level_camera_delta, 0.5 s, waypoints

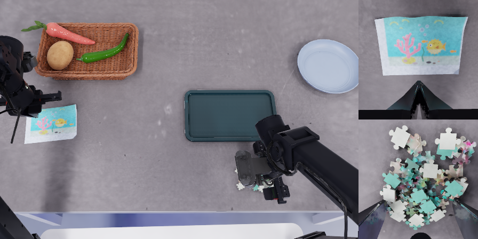R 241 834 217, 1 100 -1, -12 1 99, 72. L -356 747 351, 0 100 -2, 99 0 11, 0. Camera 848, 1 91 41, 100 -1 0

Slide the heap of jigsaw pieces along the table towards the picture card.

R483500501500500501496 L500500500
